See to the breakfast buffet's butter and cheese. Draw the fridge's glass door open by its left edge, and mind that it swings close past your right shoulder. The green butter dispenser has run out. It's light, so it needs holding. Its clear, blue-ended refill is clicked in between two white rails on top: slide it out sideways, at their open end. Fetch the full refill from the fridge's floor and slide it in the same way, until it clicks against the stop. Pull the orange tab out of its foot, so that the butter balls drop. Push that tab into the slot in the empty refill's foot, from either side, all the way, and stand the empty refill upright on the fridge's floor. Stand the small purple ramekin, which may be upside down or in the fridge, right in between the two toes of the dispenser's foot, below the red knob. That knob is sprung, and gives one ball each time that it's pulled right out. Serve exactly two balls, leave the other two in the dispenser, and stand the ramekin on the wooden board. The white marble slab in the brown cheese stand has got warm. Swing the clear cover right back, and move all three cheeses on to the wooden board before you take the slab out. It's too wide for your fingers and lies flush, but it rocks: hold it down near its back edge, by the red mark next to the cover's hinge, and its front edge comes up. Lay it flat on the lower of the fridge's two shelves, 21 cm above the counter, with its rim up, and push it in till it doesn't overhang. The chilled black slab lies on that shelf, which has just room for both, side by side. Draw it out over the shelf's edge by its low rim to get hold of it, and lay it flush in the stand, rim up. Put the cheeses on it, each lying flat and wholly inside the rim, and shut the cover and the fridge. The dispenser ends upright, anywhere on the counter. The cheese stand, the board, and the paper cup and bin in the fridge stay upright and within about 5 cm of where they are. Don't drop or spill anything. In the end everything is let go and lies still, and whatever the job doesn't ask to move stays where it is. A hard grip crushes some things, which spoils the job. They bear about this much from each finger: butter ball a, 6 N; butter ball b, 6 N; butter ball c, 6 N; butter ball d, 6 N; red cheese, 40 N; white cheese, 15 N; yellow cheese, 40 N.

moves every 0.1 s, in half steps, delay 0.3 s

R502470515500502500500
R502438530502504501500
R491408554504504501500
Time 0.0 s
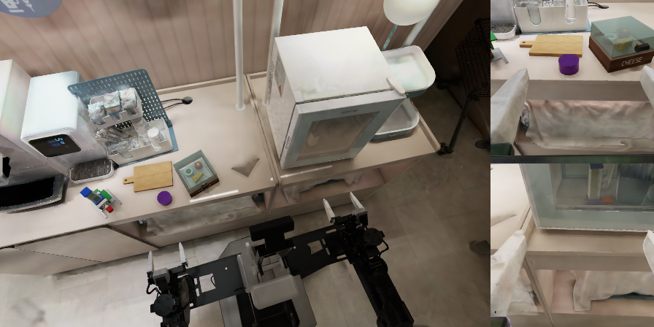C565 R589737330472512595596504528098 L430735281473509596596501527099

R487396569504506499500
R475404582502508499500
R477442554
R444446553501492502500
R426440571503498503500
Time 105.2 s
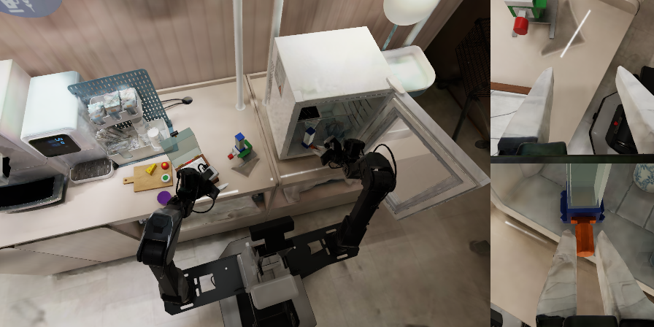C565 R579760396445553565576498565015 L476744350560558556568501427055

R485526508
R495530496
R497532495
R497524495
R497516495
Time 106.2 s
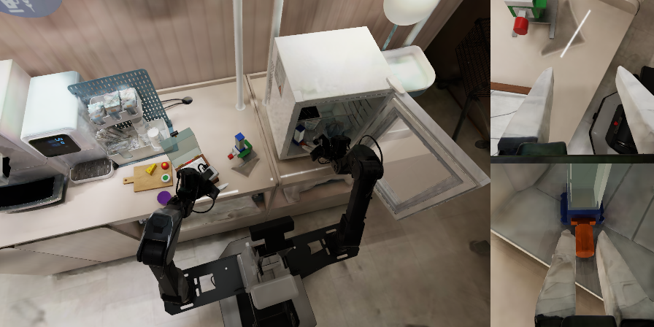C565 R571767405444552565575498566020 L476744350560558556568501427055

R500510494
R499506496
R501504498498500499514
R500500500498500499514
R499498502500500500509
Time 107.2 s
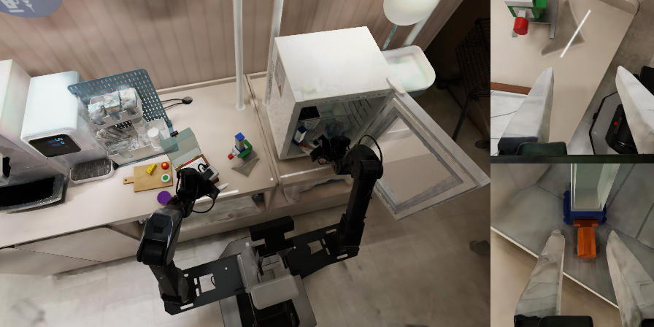C565 R570768404443552564574499567034 L476744350560558556568501427055

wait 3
L487504496
L471510494
L432524489499498498506
L404534488501498498506
L381544486498496499507
L378548485496496499505
L376552484494494498507
L376550484496494499505
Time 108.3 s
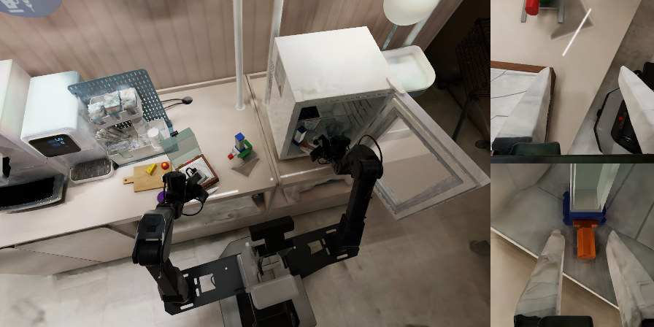C565 R570768405443552564574499567034 L463748348562556556566502425061

L375548486496494499506
L373548485497494497505
L375548486497494497507
L376548484497494497505
L392540486497496497506
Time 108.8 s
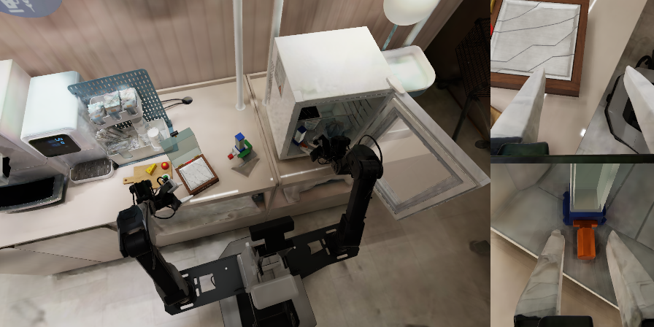C565 R570768405443552564574499567034 L435759343561556556566502425071

L403536490497496497500
L433526494
L455518496
L482510499
L493504502
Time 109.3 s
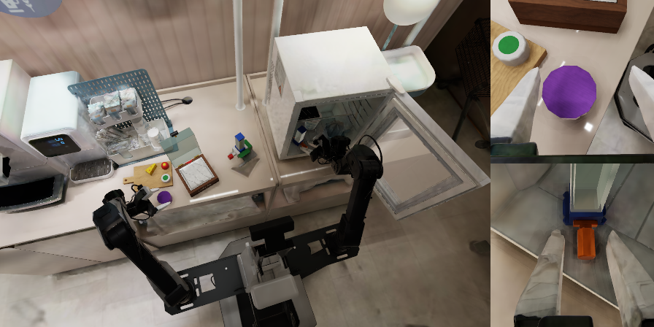C565 R570768405443552564574499567034 L409768339561556556567501426079

hold
hold
hold
hold
L503514503
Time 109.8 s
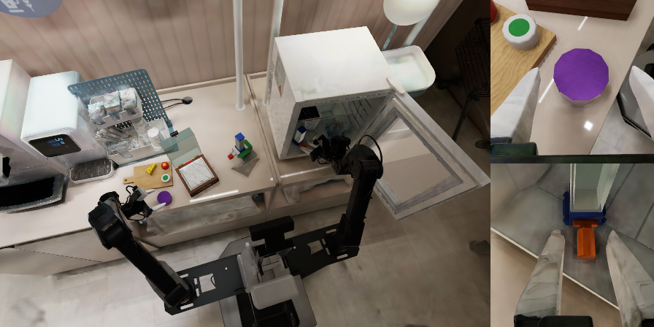C565 R570768405443552564574499567034 L405769339561556556568501426079

L509524507
L516542511
L525554515
L527554516
L525548513
L516528509
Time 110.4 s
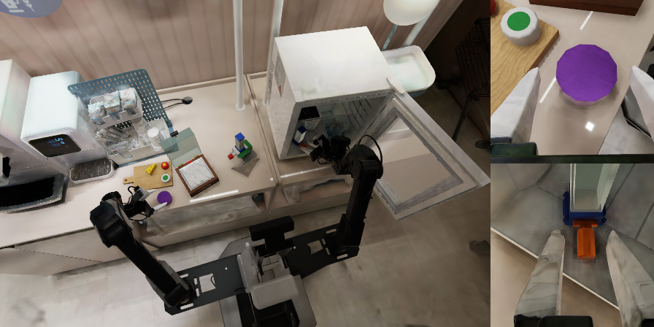C565 R570768405443552564574499567034 L405773340560556557569501427079

L510512503
L504502501
hold
hold
L504500501500500500469
